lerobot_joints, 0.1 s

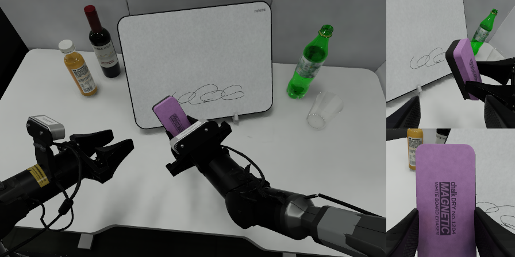R joints 56 94 -38 25 -34 -27, 295 18 197, 73 62 -29, 68 -72 14, 46. L joints -41 49 -17 -19 -11 -5, 231 130 239, 75 -57 -32, -45 -81 38, 57. Camera 7 -38 685, 51 6 -86, 11 -99 0
{"right_j1.pos": 56.1, "right_j2.pos": 94.1, "right_j3.pos": -38.0, "right_j4.pos": 25.4, "right_j5.pos": -34.5, "right_j6.pos": -27.1, "right_grip.pos": 46, "left_j1.pos": -40.5, "left_j2.pos": 48.9, "left_j3.pos": -17.1, "left_j4.pos": -18.6, "left_j5.pos": -10.7, "left_j6.pos": -5.1, "left_grip.pos": 56}

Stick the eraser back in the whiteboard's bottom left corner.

{"right_j1.pos": 55.9, "right_j2.pos": 80.3, "right_j3.pos": -26.3, "right_j4.pos": 13.1, "right_j5.pos": -29.7, "right_j6.pos": -6.0, "right_grip.pos": 1, "left_j1.pos": -52.1, "left_j2.pos": 55.7, "left_j3.pos": -20.5, "left_j4.pos": -17.9, "left_j5.pos": -16.0, "left_j6.pos": -21.4, "left_grip.pos": 57}
